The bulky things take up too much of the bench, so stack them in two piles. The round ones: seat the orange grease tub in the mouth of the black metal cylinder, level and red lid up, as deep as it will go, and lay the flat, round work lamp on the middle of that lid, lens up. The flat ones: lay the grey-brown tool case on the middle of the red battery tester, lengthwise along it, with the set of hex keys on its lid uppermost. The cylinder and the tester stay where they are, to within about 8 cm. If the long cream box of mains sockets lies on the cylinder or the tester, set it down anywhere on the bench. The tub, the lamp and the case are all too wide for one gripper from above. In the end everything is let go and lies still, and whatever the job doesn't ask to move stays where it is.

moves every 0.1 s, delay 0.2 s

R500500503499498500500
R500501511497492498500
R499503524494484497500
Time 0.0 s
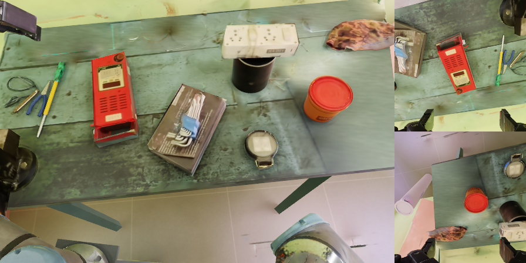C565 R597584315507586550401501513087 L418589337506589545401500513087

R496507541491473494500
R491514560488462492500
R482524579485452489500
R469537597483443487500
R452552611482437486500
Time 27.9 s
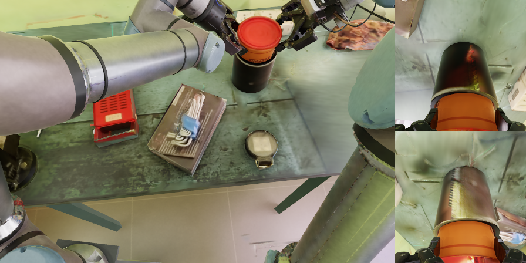C565 R545650388426568495506500400076 L527651386566575504493500600078

R498508499 L500505500
R498507499 L500504500
R498507499 L499504500
R499507499 L499504500
R499507499 L499504500
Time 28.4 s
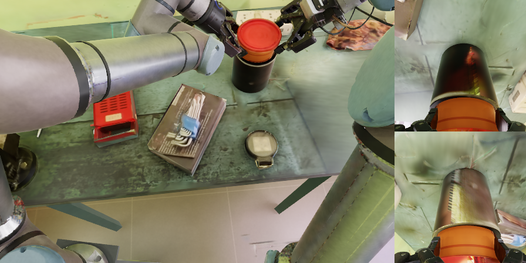C565 R545652388426568495506500400076 L527652386566575504493500600078

R499506499 L498504500
R500506499 L498504500
R500506499 L498504500
R500506499 L498505500
R500506499 L498505500
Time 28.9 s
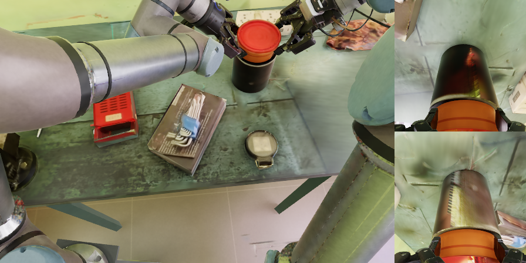C565 R546653388426567495506500400074 L527653386567575504493500600078

R500506499 L498505500
R500506499 L498505500
R500505499 L498504500
R499504499 L499503500
R499504499 L499503500
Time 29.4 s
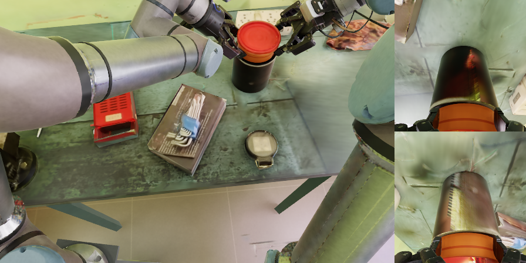C565 R546654388426567495506500400072 L526654386567575504493500600074

R499503499 L499502500
R498503499
R498503499
R498503499
R498502499
R498502499
R498503499 L500502500
R498505499 L500503500
R498505499 L500503500
R498504499 L500503501
R499504499499499501518 L499503500500500500515
R499503499499499501518 L499502500500500500516
R502503499499499501518 L496502500500500500515
R504502499499500501518 L494501500500500500515
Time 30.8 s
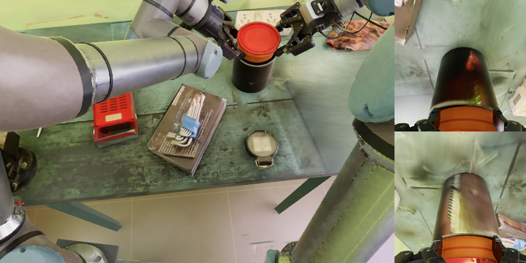C565 R546655388426567495507500400070 L526655386567575504493500600072

R518493501500500500512 L481493499500500500515
R531483503 L469484498
R533461503 L466459497
R532440503 L467439497
R523446502 L476446497
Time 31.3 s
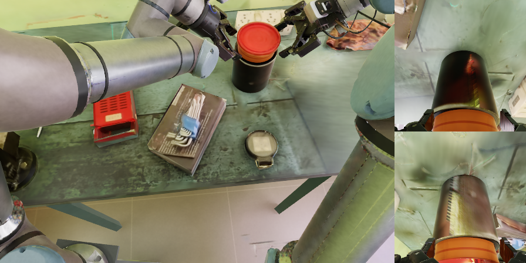C565 R550654388426567494507499400088 L522653386566575504493500600088

R515458501 L485458498
R509475501 L491474499
R505486500 L495486500
R503493500 L497492500
R502497500 L498495500
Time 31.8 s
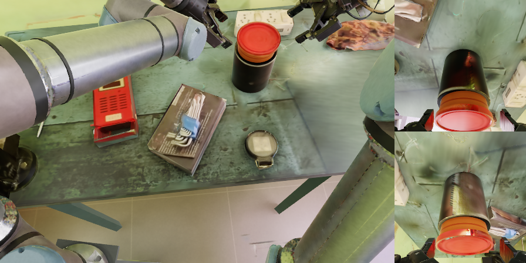C565 R556641388426567494507499400088 L516641386566575504493500600088

L499497500
hold
R499502500
R499502500
R499502500
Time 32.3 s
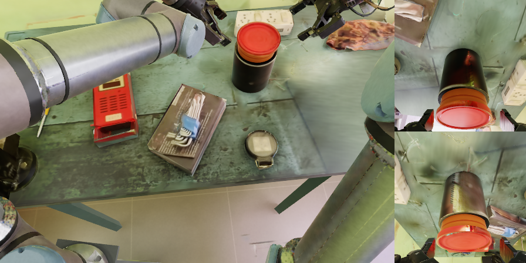C565 R556640388426567494507499400088 L515639386567575504493500600088

R499502500
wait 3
L500503500
L498506500501502502500
L495511499502505504500
L492517499504509507500
L488523498506514509500
